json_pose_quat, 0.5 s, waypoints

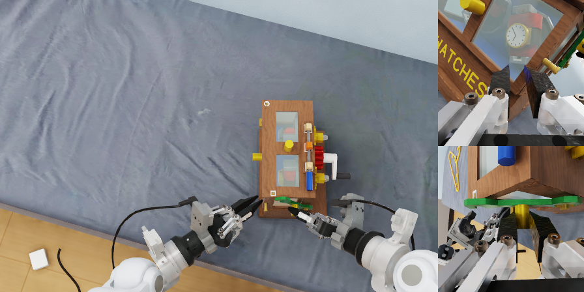R 403 -4 165, 31 78 -55, 17 -61 -78, 13. L 414 73 112, 77 -64 -1, -55 -67 50, 15. Camera 85 59 1417, 31 9 -95, 27 -96 0
{"right": {"position": [0.403, -0.004, 0.165], "rotation": [0.442, -0.879, -0.005, -0.178], "gripper": 0.013}, "left": {"position": [0.414, 0.073, 0.112], "rotation": [0.401, 0.708, -0.059, 0.578], "gripper": 0.015}}

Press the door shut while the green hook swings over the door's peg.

{"right": {"position": [0.408, -0.003, 0.165], "rotation": [0.440, -0.880, -0.006, -0.179], "gripper": 0.000}}
